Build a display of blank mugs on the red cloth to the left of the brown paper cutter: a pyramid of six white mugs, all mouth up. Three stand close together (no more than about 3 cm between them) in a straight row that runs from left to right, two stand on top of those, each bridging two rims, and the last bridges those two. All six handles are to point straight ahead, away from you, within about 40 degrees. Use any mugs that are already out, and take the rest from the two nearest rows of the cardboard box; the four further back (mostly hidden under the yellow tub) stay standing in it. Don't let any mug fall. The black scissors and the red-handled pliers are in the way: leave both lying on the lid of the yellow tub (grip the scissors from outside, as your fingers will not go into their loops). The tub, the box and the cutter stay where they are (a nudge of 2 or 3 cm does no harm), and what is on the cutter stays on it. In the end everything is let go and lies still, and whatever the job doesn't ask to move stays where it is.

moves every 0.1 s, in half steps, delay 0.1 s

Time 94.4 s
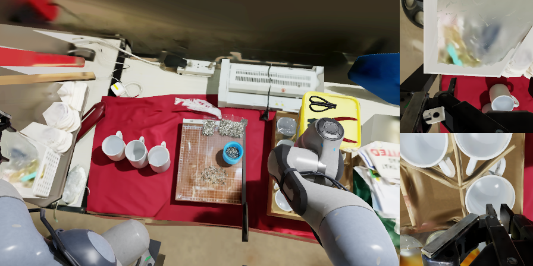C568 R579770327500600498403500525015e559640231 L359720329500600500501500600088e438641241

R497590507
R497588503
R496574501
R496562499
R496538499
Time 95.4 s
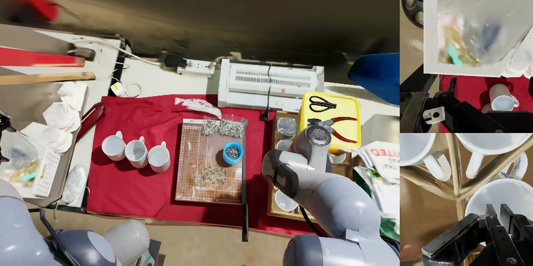C568 R580788328500600497403501524015e560644246 L359720329500600500501500600088e438641241

R495500495504502501540
R494498493502502501540
R494496493502500501540
R497494497502500500537
R497492497502500500525
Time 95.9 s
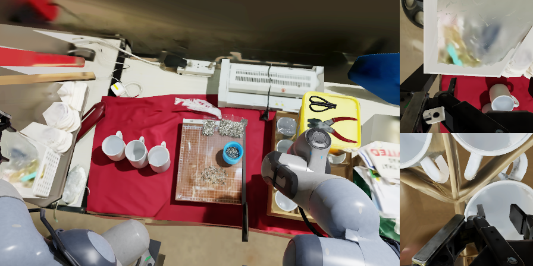C568 R580789328500600499403500525043e560644246 L359720329500600500501500600088e438641241

R500492498500500500521
R500492498500500500521
R500492500500500500521
R500492500500500500521
R500492500500500500521
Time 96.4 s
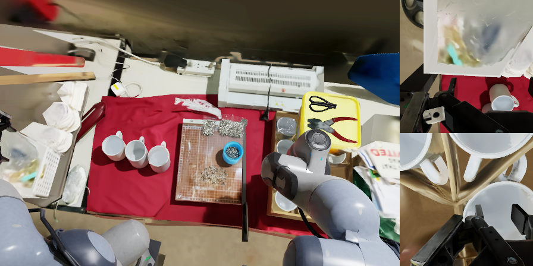C568 R579789328500600500403500525042e560643246 L359720329500600500501500600088e438641241

R500494500500500500521
R500496500500500500521
R500480498498500500521
R500462498498500500521
R500426500498500500521
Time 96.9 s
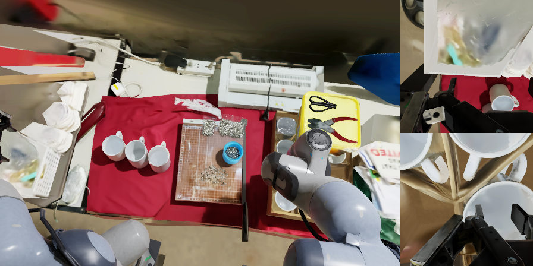C568 R579787327499600500403499525042e560642242 L359720329500600500501500600088e438641241

R503396503500500498521
R503374505501500498521
R508362506501500498521
R510370508501500496521
R512380507499502494522
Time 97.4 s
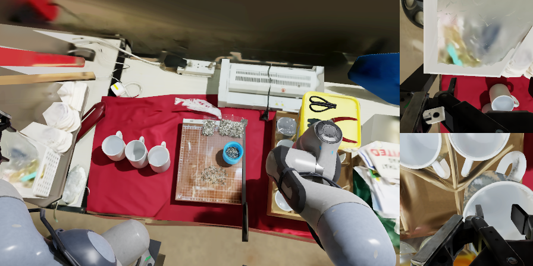C568 R578770327497600500403498524042e559640230 L359720329500600500501500600088e438641241

R513420511499502494522
R515456513499502494522
R516486515498504492521
R516502515496504493521
R516504515496504493521
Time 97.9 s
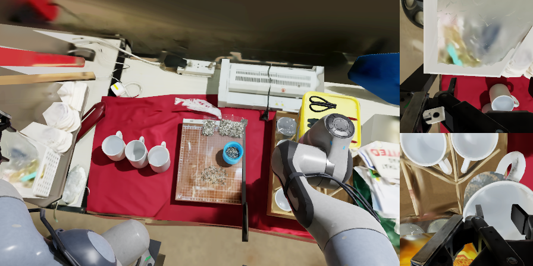C568 R577757326497600501403497524042e558640220 L359720329500600500501500600088e438641241

R516504515496504493521
R514504515497504495521
R512504516497502497521
R510506514498502499521
R509506510498500499521
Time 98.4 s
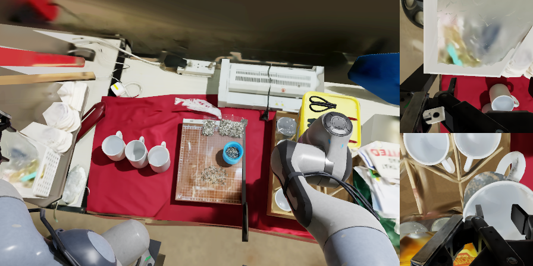C568 R579757327499600501403499525042e558640221 L359720329500600500501500600088e438641241

R505504505498500499521
R502502501500500500521
R500498498500500500521
R497496497500500500521
R497496495500500500521
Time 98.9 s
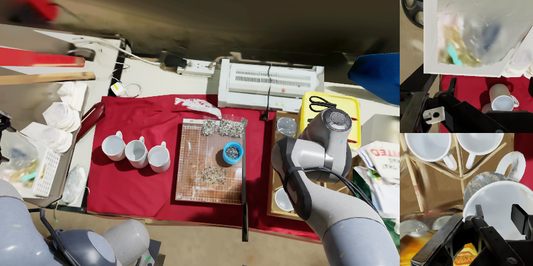C568 R580758328500600499403500525042e558640224 L359720329500600500501500600088e438641241

R497496497502500500521
R499496496502500500521
R499496496502500500521
R499496496502500500521
R499496496502500501521
R499496496502500501521
R499496496502500501521
R499496496502500501521
R499498496500500502521
R499500494500500500521
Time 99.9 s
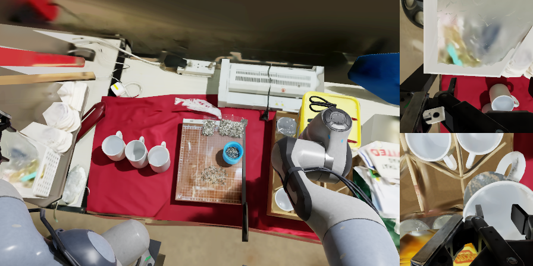C568 R580757329500600500403500526042e558640223 L359720329500600500501500600088e438641241

R497504495500500500521
R497504495500500500521
R497504497500500500521
R498502499500500500521
R486490503500492500521
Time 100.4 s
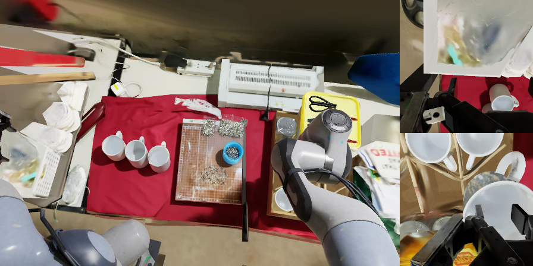C568 R579757328500600499403500526042e558640222 L359720329500600500501500600088e438641241

R475480506502482501521
R449482510500466502521
R429486511500454502521
R412492511499446502521
R406498512499442502521
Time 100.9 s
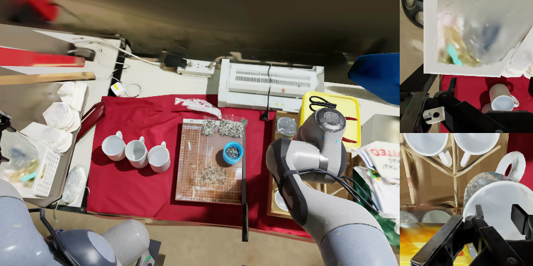C568 R572755329501600501400501508042e557640221 L359720329500600500501500600088e438641241

R406502510499440502521
R408502510499440502521
R408502512497442503521
R409504514497442505521
R407504516497442505521
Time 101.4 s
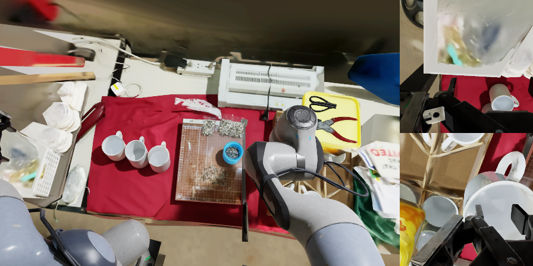C568 R558755330502600501403502476042e556640221 L359720329500600500501500600088e438641241

R406504518497442505521
R405506523497442505521
R404506527497442505521
R403506531497440505521
R401508534495440505521
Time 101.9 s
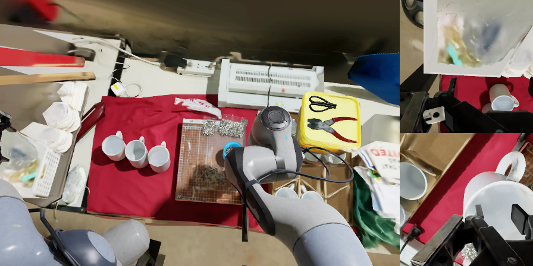C568 R543754330503600502417503444042e556640221 L359720329500600500501500600088e438641241

R400512538495442505521
R398516539493442506521
R398518539493442506521
R396518539493442506521
R396518539493442504521
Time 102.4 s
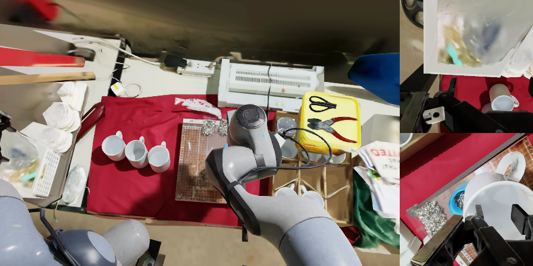C568 R526754333502600503445503416042e554640225 L359720329500600500501500600088e438641241

R396516537493442504521
R394516538493442504521
R393518536493440504521
R395518533493440504521
R394520531491442504521
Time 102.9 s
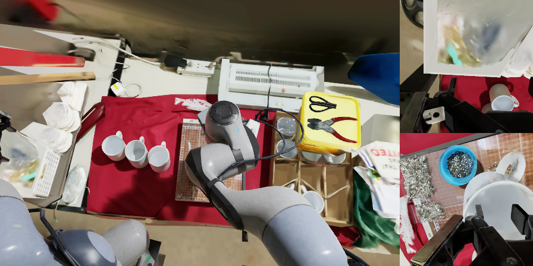C568 R512754335502600503475504403042e551640231 L359720329500600500501500600088e438641241

R394520531490442502521
R394520531490442502521
R392522530490442502521
R392522530490440502521
R394524529492440502521
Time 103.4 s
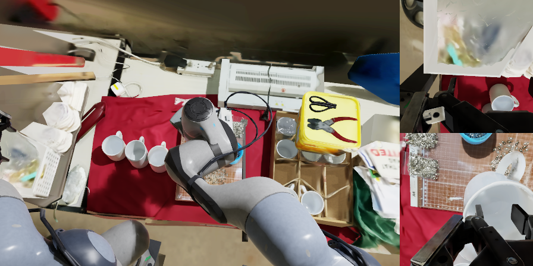C568 R496754338501600504510503401042e547642238 L359720329500600500501500600088e438641241

R394526529492440500521
R396526531492440500521
R398528530491440498521
R399528532493440497521
R399528532493440497521
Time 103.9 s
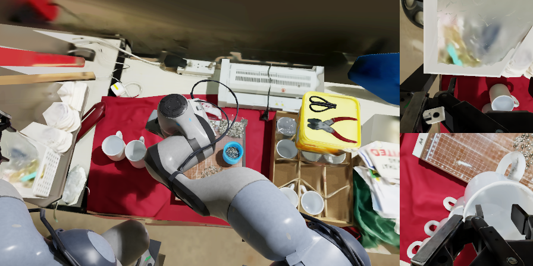C568 R480755340499600503544503410042e542644245 L359720329500600500501500600088e438641241

R399530532493440497521
R399530532493440497521
R399532532493440497521
R396532531493440497521
R396532531493440497521
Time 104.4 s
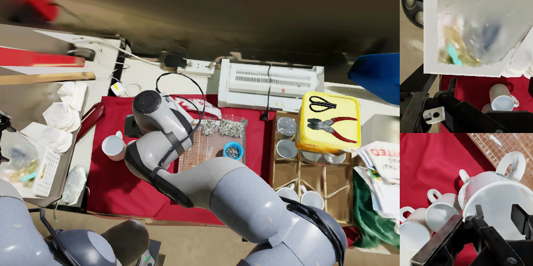C568 R465755342500600503573502431042e536648253 L359720329500600500501500600088e438641241

R396534531493440497521
R396534531493440497521
R396536529493440497521
R396536529494440499521
R396538529494440499521
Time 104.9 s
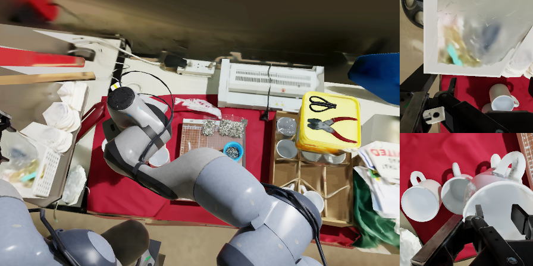C568 R449755345500600503592501461042e530655261 L359720329500600500501500600088e438641241

R396538529494442499521
R400538528493444497521
R419538523493458497521
R427542521493462497521
R437546521494466499521
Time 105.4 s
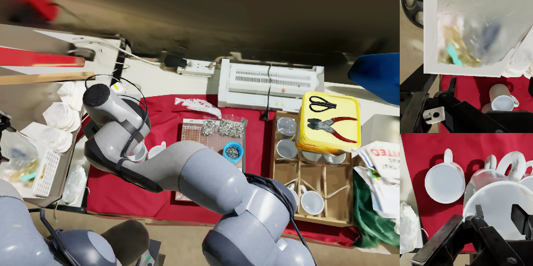C568 R434756347500600503600500492042e523663268 L359720329500600500501500600088e438641241

R441546520494468499521
R454544515494476499521
R466550512493482497521
R476554510493488497521
R481556509493492497521
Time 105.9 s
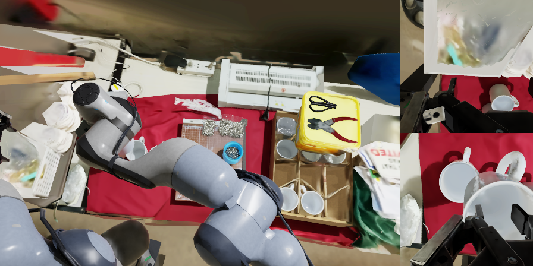C568 R428758349499600503600500506042e519668272 L359720329500600500501500600088e438641241

R483556506494492499521
R483552506494494499521
R483552506496494499521
R483552508496494501521
R481552509496494501521
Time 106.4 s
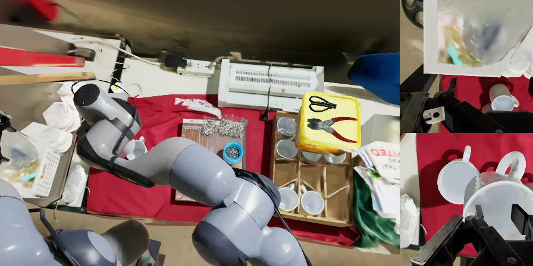C568 R428761349500600501600499507042e518670273 L359720329500600500501500600088e438641241

R481548507496494501521
R481544509496494501521
R480542509496494501521
R480540509499494502521
R480540509499494502521
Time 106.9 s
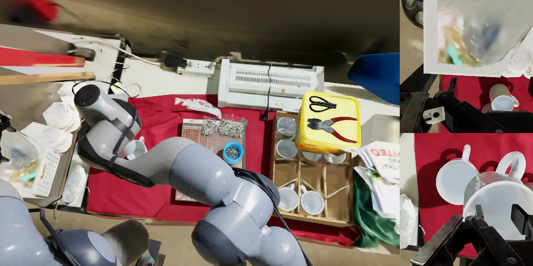C568 R428763349501600501600499507042e517671273 L359720329500600500501500600088e438641241

R481538507496496501521
R487532505496498501521
R491522504498498500521
R496510501498500500521
R501498498500500500521
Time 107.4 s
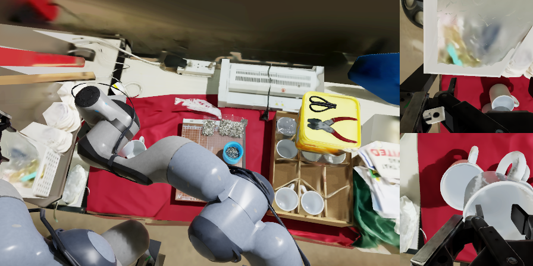C568 R425768351499600500600501509042e516674275 L359720329500600500501500600088e438641241

R505498495500500498521
R507498494500500498521
R507498494500500498521
R507498494500500498521
R507498494500500498521
R507498494500500498521
R507498494500500498521
R507498494500500498521
R507498494500500498521
R507498494500500498521
R505498495500500498521
R505498497500500500521
R504498499500500500521
